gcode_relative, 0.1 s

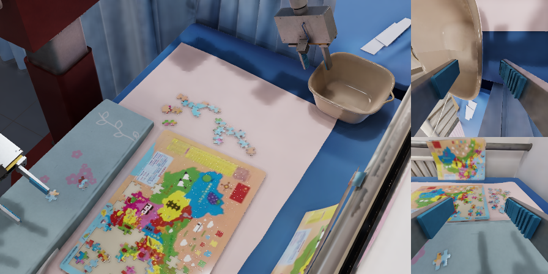R 286 -397 151, 93 0 -36, 0 -100 0, 74. L 604 361 96, 42 2 -91, -91 3 -42, 60. Camera 888 -686 1051, -33 54 -77, 85 52 0

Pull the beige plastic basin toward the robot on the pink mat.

T2 G91 G1 X1.7 Y-0.4 Z-5.0 A0.0 B0.6 C0.0 S45.2
